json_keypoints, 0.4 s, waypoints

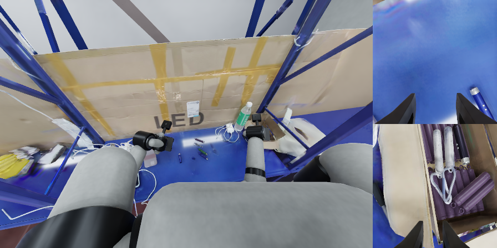R 509 -355 100, 54 -46 -71, -26 -89 37, 15. L 442 166 111, 53 -18 -83, -29 -96 2, 32. Base. Camera 66 62 652, 70 1 -72, 0 -100 -1
{"right": {"points": [445.2, -300.3, 184.9, 514.1, -339.5, 93.1, 504.9, -370.6, 106.2]}, "left": {"points": [377.8, 187.5, 210.5, 434.4, 141.2, 112.0, 449.4, 190.6, 110.9]}, "base": [0.0, 0.0, 0.000]}

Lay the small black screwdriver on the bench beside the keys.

{"right": {"points": [445.0, -300.3, 184.8, 514.2, -339.0, 92.9, 504.8, -371.1, 106.4]}, "left": {"points": [377.6, 187.4, 210.3, 434.2, 140.8, 111.8, 449.3, 190.6, 110.7]}, "base": [-0.3, 19.7, 0.000]}
